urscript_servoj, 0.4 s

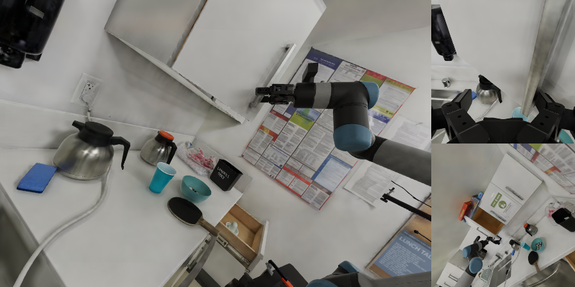R joints -185 -117 119 -148 -58 -19, 451 221 553, 75 46 -47, 52 -86 0, 85. Camera 55 654 433, 71 -69 -15, -53 -66 52
servoj([-3.2375, -2.0492, 2.0724, -2.5776, -1.0181, -0.3390])
rq_move(0)

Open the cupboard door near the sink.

servoj([-3.0999, -2.0892, 2.1019, -2.6318, -1.2283, -0.1902])
